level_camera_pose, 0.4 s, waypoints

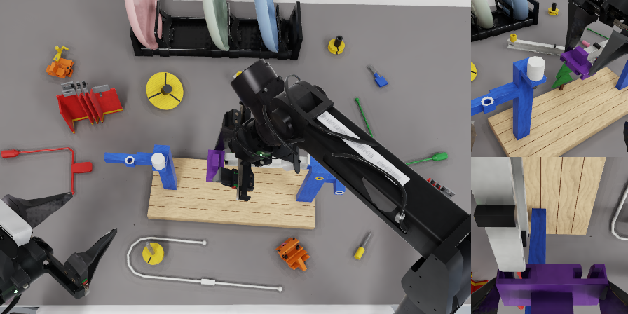R 0 681 301, -50 86 3, -5 0 -100, 57. L -180 581 173, 60 38 70, 78 -11 -61, 86. Camera 853, 4 91 42, 100 -4 0
R500670325450586503495500400057 L455645293560538570578489439086

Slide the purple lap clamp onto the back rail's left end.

R503670325450586502495499400015
